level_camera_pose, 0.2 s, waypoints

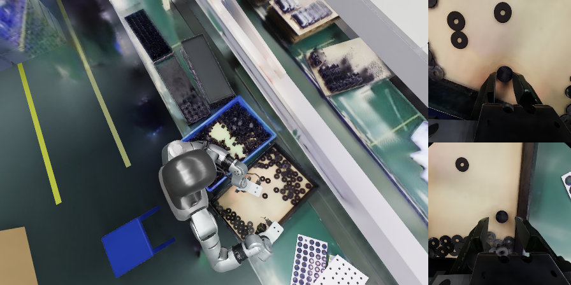R 233 937 -159, 29 91 29, 70 1 -72, 45. L 160 968 27, 34 92 -17, -45 0 -89, 27. Camera 984, 0 96 27, 100 0 0
R558734210529591529570501428045 L540742257534592483455500411027

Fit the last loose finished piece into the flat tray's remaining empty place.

R558734210529591530570501429046 L540741257535592483456501410012
